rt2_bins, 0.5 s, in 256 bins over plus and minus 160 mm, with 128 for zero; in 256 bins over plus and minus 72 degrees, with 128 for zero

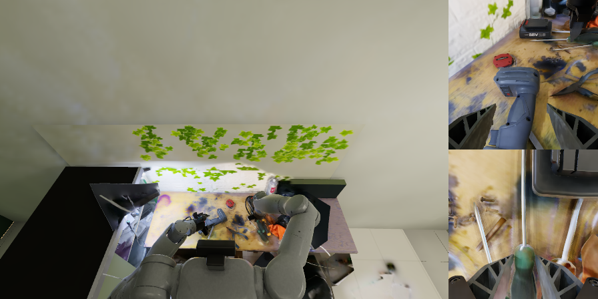R 415 -209 23, -1 0 -100, 42 -91 0, 22. L 373 83 112, 52 -58 -63, -79 -60 -10, 53. Camera -103 -43 1277, 67 4 -74, 3 -100 -3

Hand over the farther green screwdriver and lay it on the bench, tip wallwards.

0 128 132 163 129 128 127 255 114 130 135 114 101 167 79
